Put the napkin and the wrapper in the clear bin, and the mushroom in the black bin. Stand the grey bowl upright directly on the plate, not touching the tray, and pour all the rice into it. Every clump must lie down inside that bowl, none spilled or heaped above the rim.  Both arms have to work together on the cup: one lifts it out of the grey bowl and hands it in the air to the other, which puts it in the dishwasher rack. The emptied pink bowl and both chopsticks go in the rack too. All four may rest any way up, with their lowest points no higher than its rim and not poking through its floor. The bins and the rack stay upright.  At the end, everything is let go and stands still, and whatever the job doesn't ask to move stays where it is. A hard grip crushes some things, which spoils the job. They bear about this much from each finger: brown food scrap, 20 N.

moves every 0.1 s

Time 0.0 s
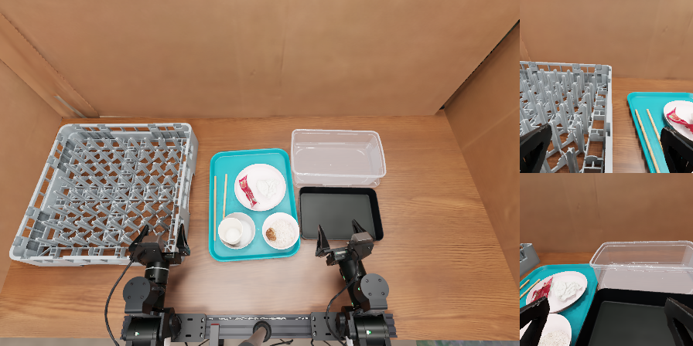C563 R548678303480507598598510519093 L430679304495508600600500505094

R487501499495499498500 L499500500497501496500
R473503498491498496500 L498500501494502491500
R460500496486499493491 L498498502489504484500
R461488497486505492491 L500490502488506478500
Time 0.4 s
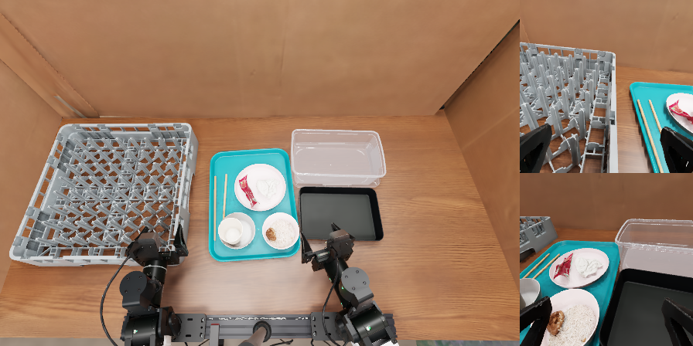C563 R533684301468526591595507531087 L427683304494520598599492507094

R457484500484509491487 L503484502489508474500
R453485502483511490491 L507484503489510472500
R445485503482511492487 L509485504488511471500
R437483503482509495491 L509484504488512471500
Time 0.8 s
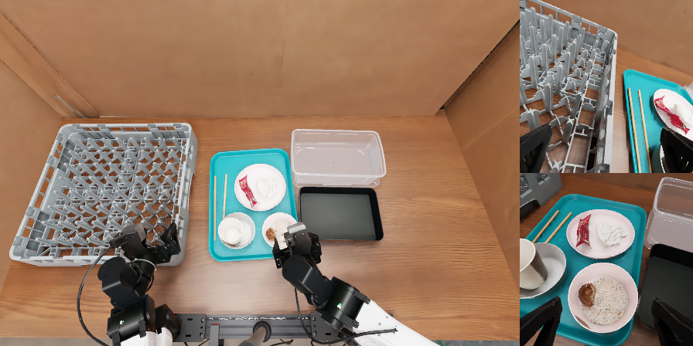C563 R514688298477559577594494533070 L425684304505539592594466509094

R429483503481507497488 L508482504489511471500
R422484501480505499491 L508481505490511472500
R417487499478503499487 L507480506491511472500
R413492494476501499491 L504480506491510473500
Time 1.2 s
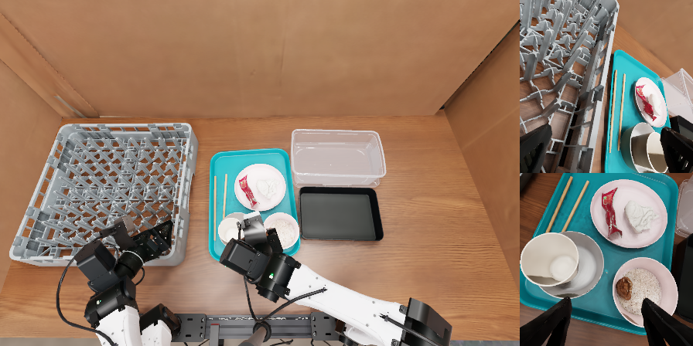C563 R491688298491580559594487532054 L425684304525553581579440515094

R414501494475500500489 L502480507492509474500
R416509495475499500493 L500479508494509477500
R440520500482499502500 L499479508497508481500
R460528505490499505500 L498480508499507486500
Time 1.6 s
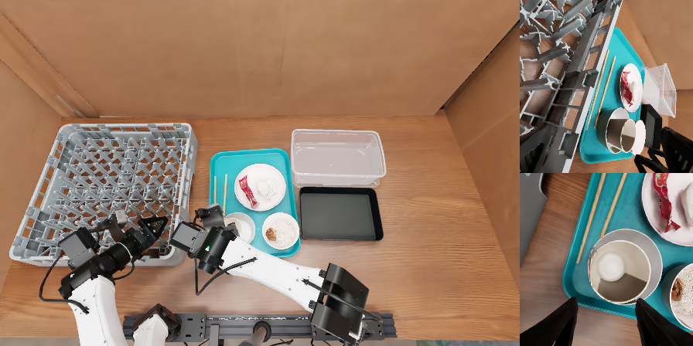C563 R469694299495592539593490535046 L425684304544557569559423525094

R481518504495500504500 L499481507503506493500
R488506503498500504500 L498483507506504498500
R493499503 L498486506507503500500
R493498504 L498488505506502500500
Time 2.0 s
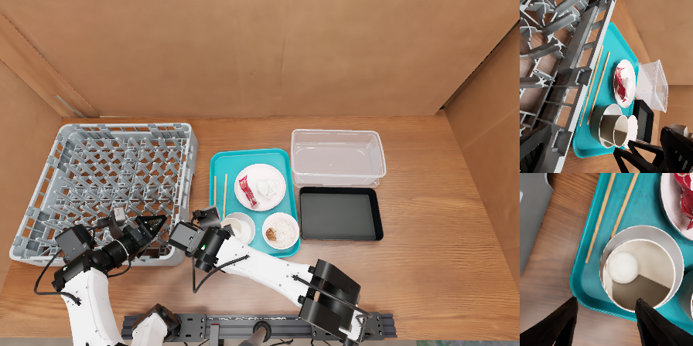C563 R467698298493593536593493536046 L426682305549555568557421523094

R494498504 L498488505505502500500
R494497504 L497489505505501500500
R494498504 L497489505505501500500
R494497504 L497489505504501500500
R494497504 L497489505504501500500
R494498504 L497489505504501500500
R494497504 L497489505504501500500
R494497504 L497489505505501500500
R494497504 L497489505504501500500
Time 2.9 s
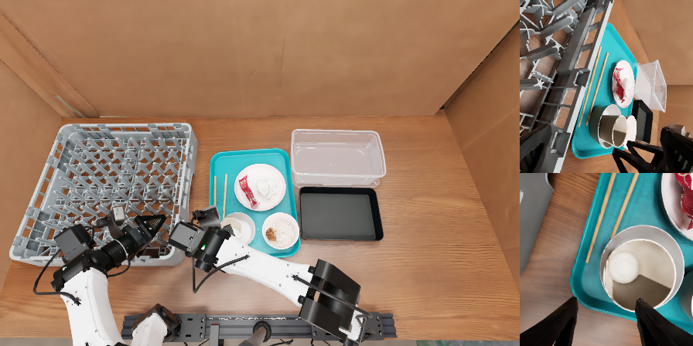C563 R467698298493593536593493536046 L426682305549554569557421522094

R494497504 L498491504504501500500
R494497504 L498492504503501500500
R494497504 L498493503503501500500
R495498504 L498493503503501500500
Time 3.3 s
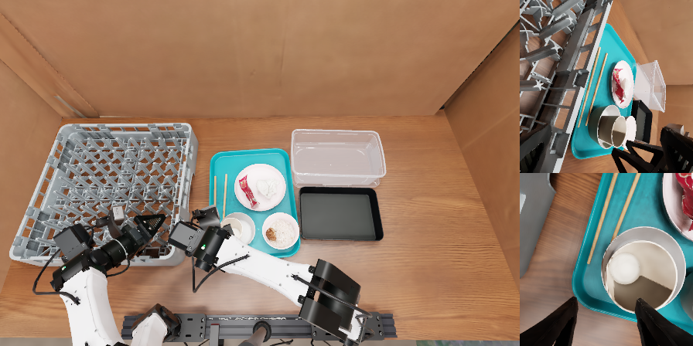C563 R466697298492593536593494536046 L425681305549554569557421522094

R496498503 L499493503503501500500
R497499503 L499493503503501500500
R497499502 L499493503503501500500
R497499502 L499493503503501500500
R497499502 L499493503503501500500
R497499502 L499493503503501500500
R497499502 L499494503
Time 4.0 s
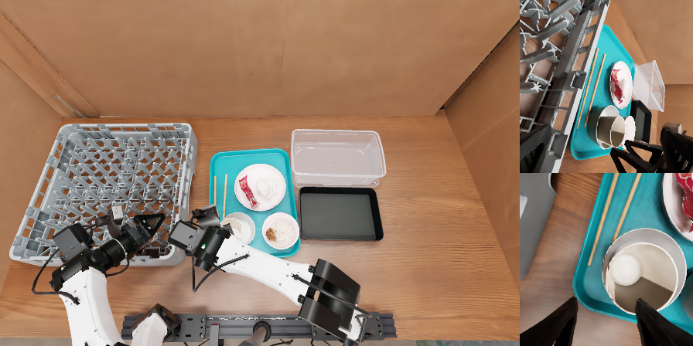C563 R466697299492593536593494536046 L425680305549553569557420520094

R497499502 L499496502
R498499501 L499498501
hold
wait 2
R500508505
